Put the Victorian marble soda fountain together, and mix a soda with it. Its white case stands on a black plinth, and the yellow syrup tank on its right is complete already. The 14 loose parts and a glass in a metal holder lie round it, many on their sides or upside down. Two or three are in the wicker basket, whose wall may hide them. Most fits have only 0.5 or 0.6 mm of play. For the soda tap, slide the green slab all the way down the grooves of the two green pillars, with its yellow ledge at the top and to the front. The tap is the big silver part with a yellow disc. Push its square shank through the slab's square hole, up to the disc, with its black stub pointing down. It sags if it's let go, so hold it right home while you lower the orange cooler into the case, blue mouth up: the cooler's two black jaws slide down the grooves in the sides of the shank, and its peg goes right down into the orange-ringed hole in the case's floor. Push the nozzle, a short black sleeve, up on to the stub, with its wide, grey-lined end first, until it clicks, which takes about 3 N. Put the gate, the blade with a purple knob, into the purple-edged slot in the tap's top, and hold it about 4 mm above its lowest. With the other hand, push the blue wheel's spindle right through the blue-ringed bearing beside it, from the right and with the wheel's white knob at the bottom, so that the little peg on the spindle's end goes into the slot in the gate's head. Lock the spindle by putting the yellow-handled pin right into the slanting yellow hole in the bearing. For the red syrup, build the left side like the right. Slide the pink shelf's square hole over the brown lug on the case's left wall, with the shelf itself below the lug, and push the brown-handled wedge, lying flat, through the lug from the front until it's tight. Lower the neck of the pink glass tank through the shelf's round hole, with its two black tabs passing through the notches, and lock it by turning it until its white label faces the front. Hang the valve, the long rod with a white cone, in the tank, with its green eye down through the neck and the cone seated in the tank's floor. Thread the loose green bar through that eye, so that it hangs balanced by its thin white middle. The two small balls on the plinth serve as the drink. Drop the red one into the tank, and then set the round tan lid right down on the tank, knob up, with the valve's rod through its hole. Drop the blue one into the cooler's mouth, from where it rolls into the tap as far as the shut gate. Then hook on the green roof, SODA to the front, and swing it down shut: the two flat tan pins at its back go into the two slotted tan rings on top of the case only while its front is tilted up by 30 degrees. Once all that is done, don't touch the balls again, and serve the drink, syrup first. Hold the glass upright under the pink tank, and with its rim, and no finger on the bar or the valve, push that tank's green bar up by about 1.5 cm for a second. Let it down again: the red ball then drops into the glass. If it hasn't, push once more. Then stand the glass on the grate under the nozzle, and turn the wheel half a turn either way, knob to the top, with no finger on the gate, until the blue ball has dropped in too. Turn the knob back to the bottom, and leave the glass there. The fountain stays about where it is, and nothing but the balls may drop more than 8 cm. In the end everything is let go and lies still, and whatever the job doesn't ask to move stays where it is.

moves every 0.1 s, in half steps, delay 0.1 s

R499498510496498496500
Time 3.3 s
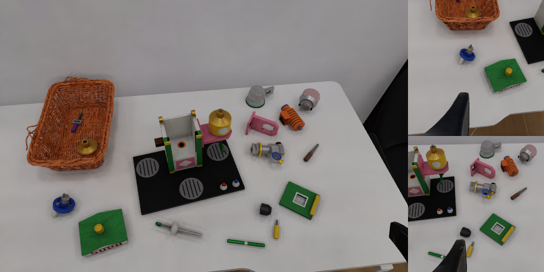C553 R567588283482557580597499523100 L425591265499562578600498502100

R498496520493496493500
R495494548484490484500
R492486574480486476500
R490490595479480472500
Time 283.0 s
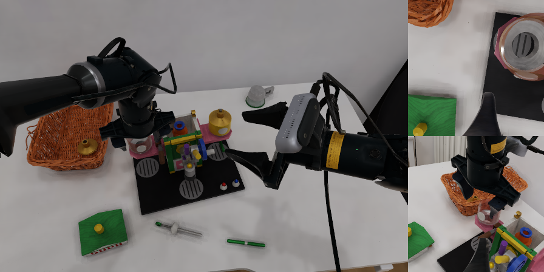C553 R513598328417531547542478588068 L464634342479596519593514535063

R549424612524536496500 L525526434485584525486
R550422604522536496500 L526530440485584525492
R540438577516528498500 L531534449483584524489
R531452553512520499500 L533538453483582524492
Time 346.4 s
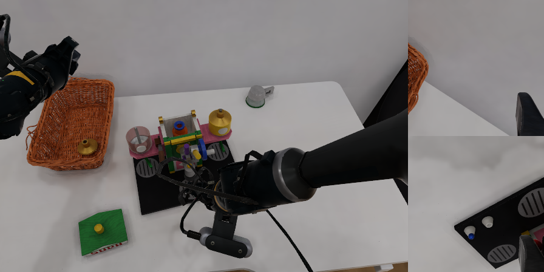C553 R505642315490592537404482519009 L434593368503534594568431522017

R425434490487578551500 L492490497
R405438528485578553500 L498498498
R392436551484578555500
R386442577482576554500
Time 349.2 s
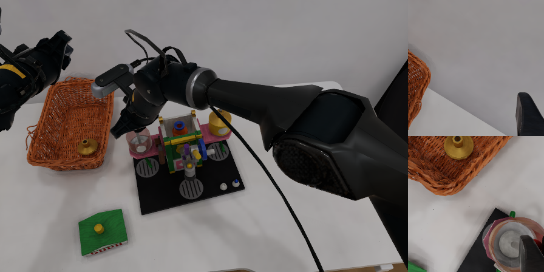C553 R460630355463587532562497579009 L433591367502534594570433522017

R498508502
R494518503
R491524505
R492522503
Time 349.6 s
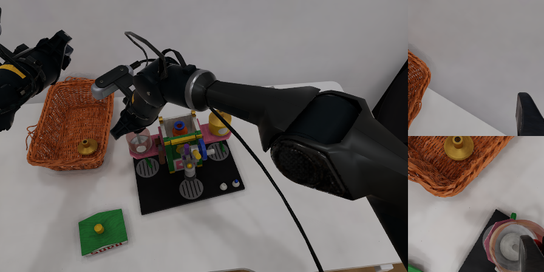C553 R460632356463587532562497579009 L433591367502534594570433522017

R494518503
R494514503
R493512505
R494514503
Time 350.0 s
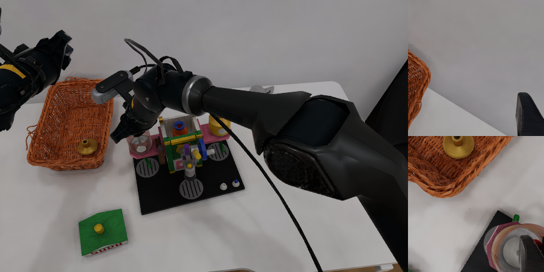C553 R459635356463587532562497579009 L433591367502534594570433522017

R494512503
R496512504
R496506504
hold
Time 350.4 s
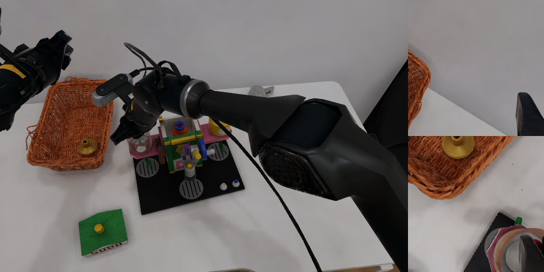C553 R458638357463587532562497579009 L433591367502534594570433522017

hold
hold
hold
R500500498500500500514
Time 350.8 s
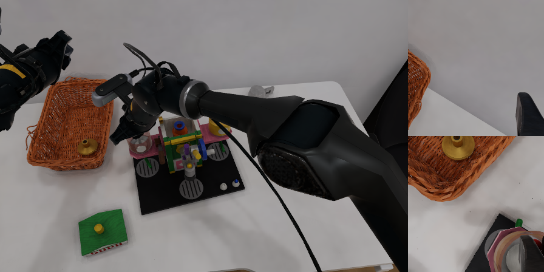C553 R458638357463587532562497579009 L433591367502534594570433522017

R500500498500500500512
R505486494500500500506
R509470491
R513456489
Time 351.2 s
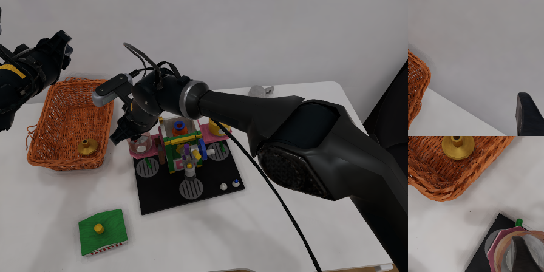C553 R458638357463587532562498578020 L433591367502534594570433522017

R515446488
R513460489
R511480491
R509496491
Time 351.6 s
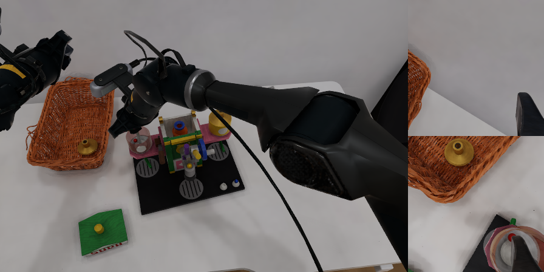C553 R459630356462586533562498578020 L433591367502534594570433522017

R509502491
R507500493
R505498494
R502496496
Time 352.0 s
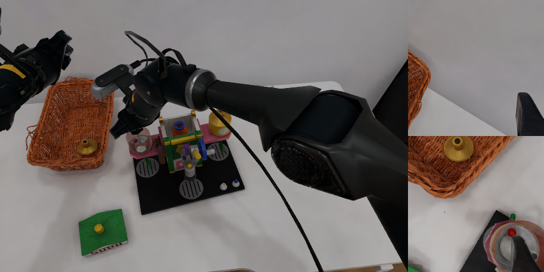C553 R460631356463587532562498578020 L433591367502534594570433522017

hold
hold
hold
hold
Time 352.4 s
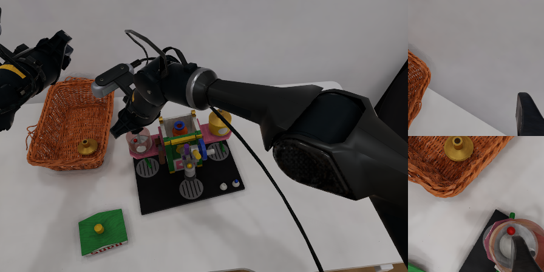C553 R460630355463587532562498578020 L433591367502534594570433522017

L495514506493502507500
L493528513488504515500
L483566528475510532500
L476602540463516546500
L470634537452524555506
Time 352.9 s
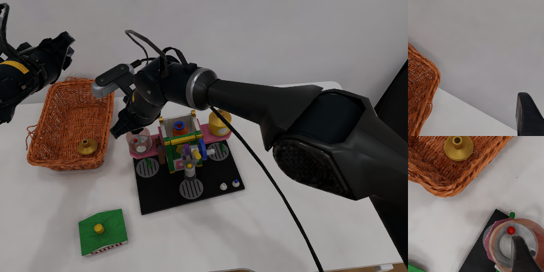C553 R460630355463587532562498578020 L431596370501540592577441525017

L469646531448530559506
L466650521446538557508
L467650513444542555505
L468648501445550549507
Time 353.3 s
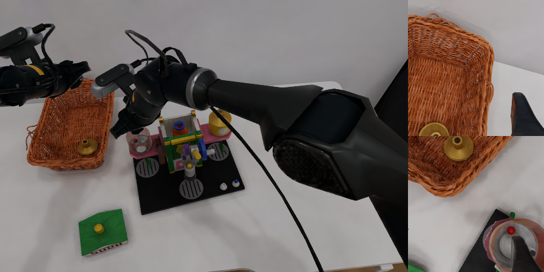C553 R460630355463587532562498578020 L425618375499564577594475522025

L469646493445554543505
L472642481446558535505
L473640473447560531500
L476632463449562523500
